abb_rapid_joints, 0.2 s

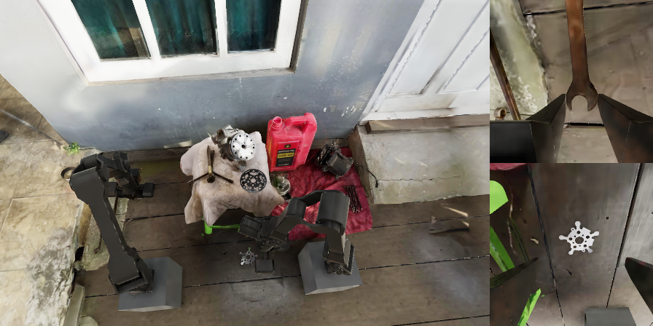R joints 65 109 26 4 -5 159, 87 -68 -202, 0 23 -97, -100 5 1, 85. L joints 16 143 79 -26 -7 20, 369 434 -257, -3 12 -99, -6 -99 -12, 27. Camera -126 -22 762, 52 -3 -85, -9 -100 -2
T_ROB_R: MoveAbsJ [65.5,108.6,26.3,4.2,-5.4,159.1], vmax, fine, tool0;
T_ROB_R: g_MoveTo 85.3;
T_ROB_L: MoveAbsJ [16.5,143.1,79.0,-25.8,-7.5,20.0], vmax, fine, tool0;
T_ROB_L: g_MoveTo 27.4;

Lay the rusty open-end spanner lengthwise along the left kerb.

T_ROB_R: g_MoveTo 86.0;
T_ROB_L: MoveAbsJ [24.1,145.5,85.8,-27.9,-10.5,27.1], vmax, fine, tool0;
T_ROB_L: g_MoveTo 12.4;
